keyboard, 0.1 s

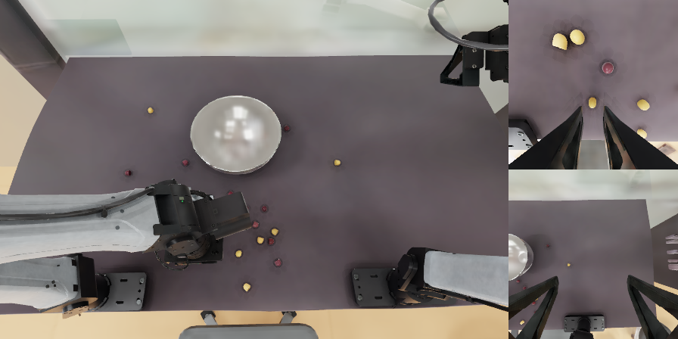R 349 306 318, -1 88 47, 100 0 2, 98. L -104 587 104, -1 100 -1, 100 1 4, 30. Camera 617, 1 89 45, 100 -1 0

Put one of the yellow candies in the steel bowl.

L> f3
